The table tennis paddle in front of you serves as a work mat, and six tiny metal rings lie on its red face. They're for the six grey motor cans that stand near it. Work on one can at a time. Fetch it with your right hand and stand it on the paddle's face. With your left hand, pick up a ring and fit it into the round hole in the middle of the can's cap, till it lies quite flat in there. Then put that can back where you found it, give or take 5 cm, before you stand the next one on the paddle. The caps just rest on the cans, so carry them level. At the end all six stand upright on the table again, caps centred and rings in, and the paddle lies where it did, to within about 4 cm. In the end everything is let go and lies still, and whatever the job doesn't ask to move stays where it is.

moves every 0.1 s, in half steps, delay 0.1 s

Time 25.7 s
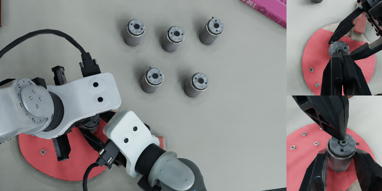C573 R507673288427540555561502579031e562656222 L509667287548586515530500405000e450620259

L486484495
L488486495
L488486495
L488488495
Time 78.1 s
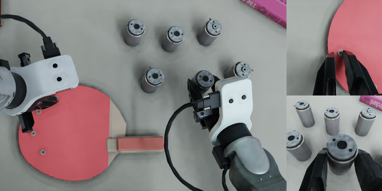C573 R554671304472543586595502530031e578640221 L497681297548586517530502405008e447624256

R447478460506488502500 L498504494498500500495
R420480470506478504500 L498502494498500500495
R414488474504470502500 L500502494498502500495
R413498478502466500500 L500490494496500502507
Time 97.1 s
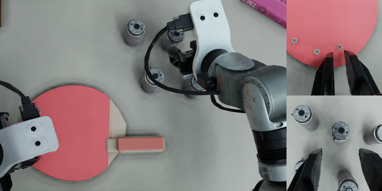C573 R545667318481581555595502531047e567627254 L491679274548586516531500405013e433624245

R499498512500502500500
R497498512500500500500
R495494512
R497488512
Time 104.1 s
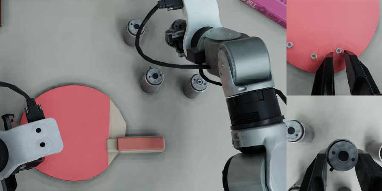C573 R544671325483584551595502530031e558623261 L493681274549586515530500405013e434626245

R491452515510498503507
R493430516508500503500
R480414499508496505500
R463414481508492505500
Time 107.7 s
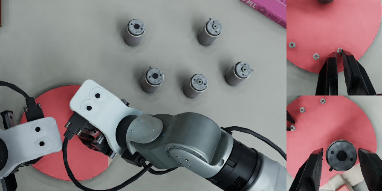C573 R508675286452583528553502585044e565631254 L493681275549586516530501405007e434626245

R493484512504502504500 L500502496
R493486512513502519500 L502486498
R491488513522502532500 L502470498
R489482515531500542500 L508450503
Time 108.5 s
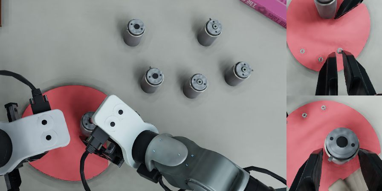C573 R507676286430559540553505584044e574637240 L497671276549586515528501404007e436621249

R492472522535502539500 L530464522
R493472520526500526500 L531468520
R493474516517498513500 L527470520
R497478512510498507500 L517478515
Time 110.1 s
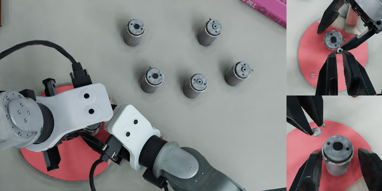C573 R506674289422541548553502585044e574640234 L507665282548586515529501404007e447618257

R498488504 L504494504
R498490504 L502492504
R498490504 L502492504
R498490504 L502492504
R498490504 L502492504
R498490504 L502492504
R498490504 L502492504
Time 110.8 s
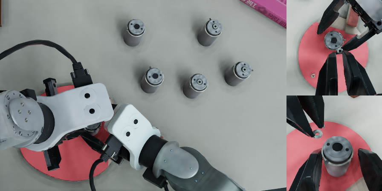C573 R506674289422541548553502585044e574640234 L507665282548586515529500404007e447618257

R498492502 L502492504
R498496502 L502492504
R500496502 L502494502
L502494502
L502494502
L502496502
L502496502
L502494502
L502494502
L502496502
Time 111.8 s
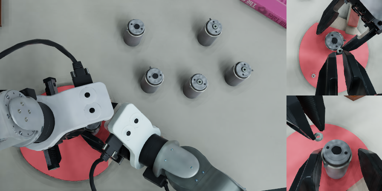C573 R506673289422540548553501585044e574640234 L507665283548586516530501404007e447618258

L502496502
L502494502
L508500503
L512502505
L512504505
L507506509
L507506509
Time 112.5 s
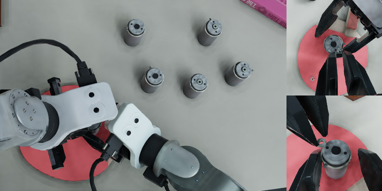C573 R506673289422540548553501585044e575640235 L509665283549586515529500404007e449618258

L507508509
L505506508
L504506506
L502504504
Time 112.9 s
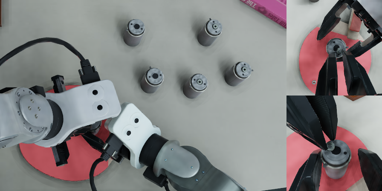C573 R506673289422540548553501585044e575640235 L510666284548586516530501405007e450619258

hold
hold
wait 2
R500504496 L502500502
R500506494 L504500504
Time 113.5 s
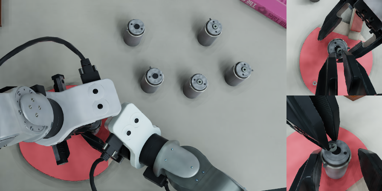C573 R506673289422539548553501585044e575640234 L510667285549586516530501404007e450619259

R501508492 L504502506
R501512490 L502500506
R501510492 L502500504
R501510492
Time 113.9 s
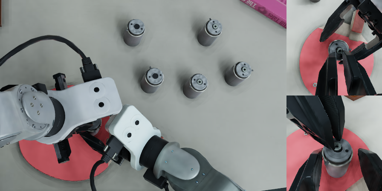C573 R506673289422539548553501585044e575640234 L510667285549586515530500405007e450619259

R500506494
R500506494
R500506496 L500498502500500500514
R500506496 L500498502500500500506
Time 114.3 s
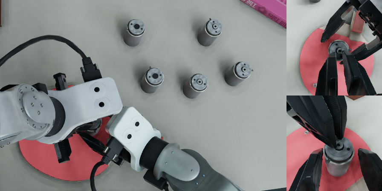C573 R506673288422539548553501585044e575640234 L511667285549586515529500404012e450619259

R500506496
R500506496
R500506496
R498504496
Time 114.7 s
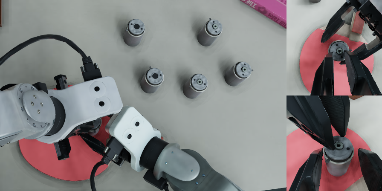C573 R507674288422539548553501585044e575640234 L511667285549586515530500404014e450619259

R498504498
R498502498498500500495 L500494500
R498502498498500500495 L500488500
R498500498498500500494 L502488502
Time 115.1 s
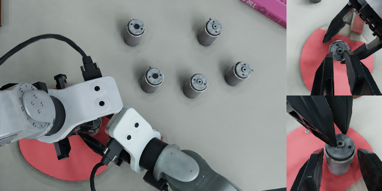C573 R507674288422540548553502585040e575640233 L510667286548586516530501404014e451619259

R498500498498500500494 L506490502
R498500498500500500494 L506494502498498500495
R498498498500500500494 L506496498498500498495
R498498500500500500494 L504500498
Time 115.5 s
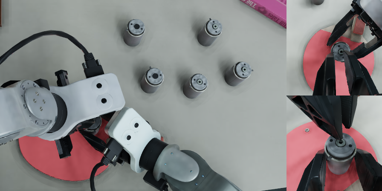C573 R507674288422540548553502585033e575640233 L511666286548586516530501405007e451618259

R500498500500500500494 L502502500
R500500500500500500494 L500506500
R500500500500500500495 L500510500
R500500500500500500495 L498512498
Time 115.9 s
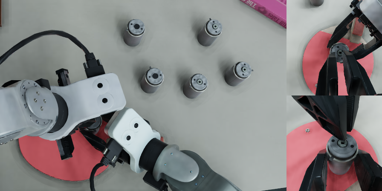C573 R506674288422540548553502585031e575640233 L511666286548586516530501405007e451618259

R500502500500500500507 L500512500
L500510500
L500510500
L498508498
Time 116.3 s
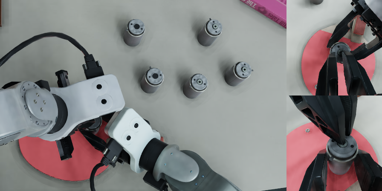C573 R506674288422540548553502585031e575640233 L511667286549586516530501405007e451619259

L498508498
L496508496498500502495
L496508496498500502495
L494508496
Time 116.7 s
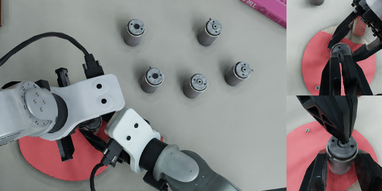C573 R506674288422540548553501585031e575640233 L511667287549586517530502405000e451619259

L496508494
L496508494
L496506494
L498496494
L498484494
R500500500500500500514 L490482493
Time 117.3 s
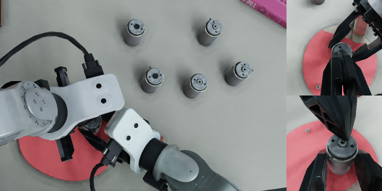C573 R506674288422540548553502585031e575641233 L511667287547587516530502405000e451619259

R500500500500500500514 L487482491
R498498500500500500509 L487490491
L491492489
L491492491
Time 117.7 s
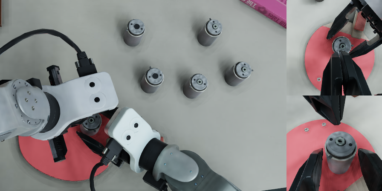C573 R507675288422541548553502584044e575641233 L508665286547586516530501405000e449617258

R498494498 L489494491
R496494498 L491494489
R498494498 L491494491
R498496500 L489496491
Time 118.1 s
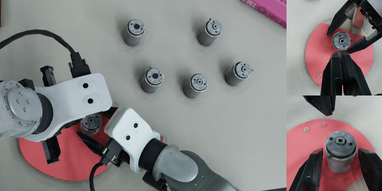C573 R507675288422541548553502584044e575641233 L506664285547586517530502405000e447616258

R498496500 L491496491
R498496500 L495496492
R498496500 L497498492
R498496500 L498500494
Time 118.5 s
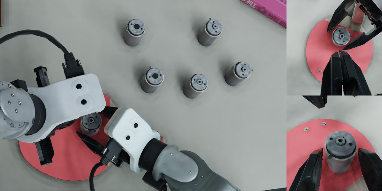C573 R507675288422541548553502584045e575641233 L504663285548586516530502405000e446616257

R498496500 L500500494
R498496500 L502500496
L502500496
L500502496
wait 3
L502500496
hold
hold
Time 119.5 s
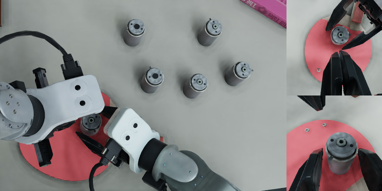C573 R506674288422540548553501585045e574640235 L505663284548586516530500405000e445616256

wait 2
R502500500491500485500 L486512505500500500513
R502498498482500473500 L471522512500500500513
R503504492473500462500 L457532519502500500510
R503510486469502460500 L454534521
R507516486467502457500 L456532521
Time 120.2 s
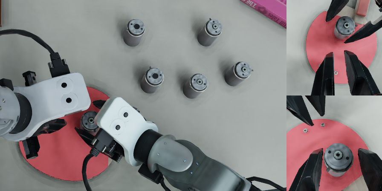C573 R506672289431557544553499585045e573636242 L499667286549586515530499405013e442617254

R507518482465502457500 L460530521
R509516485467502461500 L465530517
R513516487471502464500 L467528518
R513514489480502476494 L471526514
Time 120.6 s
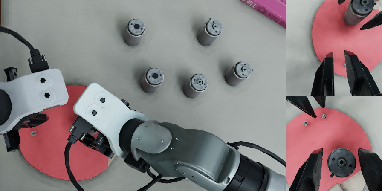C573 R506673288446577534552500585045e568632251 L493672288549586515530499404013e439619252

R511512491487502487494 L473526514
R508508495494504496488 L477524510
R502504500498502500488 L481522509
R500502500498502500488 L488520505
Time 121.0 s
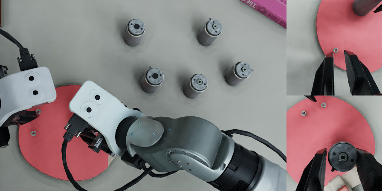C573 R508674287451581531553500585031e566631253 L489676290549586515530500404013e438621251

R498502500498500500488 L492518503
R498502500498500500494 L496514504
R498502500498500500494 L498510502
R498492500498500500494 L496506502
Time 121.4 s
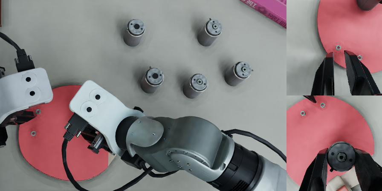C573 R508674287451581531553500585031e566631253 L489678290549586515530500405013e438622251

R498484500498500500504 L496504500
R500474500 L496504502
R500468504 L496504502
R502470504 L496504502
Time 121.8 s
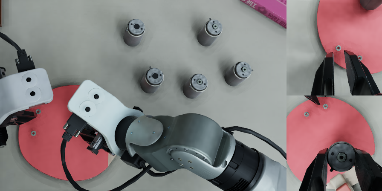C573 R507671286451582529553501585031e565630254 L489678290549586515530500404013e438622251

R500474502 L496504500
R500480502 L498504500
R500484502
R502484504
